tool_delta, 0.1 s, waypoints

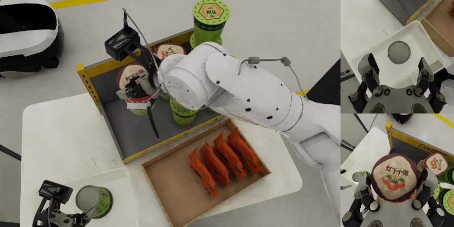R -86 497 350, -58 69 44, 63 3 78, 114. L -263 731 87, 20 70 68, 96 0 -28, 103. Camera 897, 0 89 46, 100 0 0

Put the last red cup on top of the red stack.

R543608500480501518460 L494505505500500499501
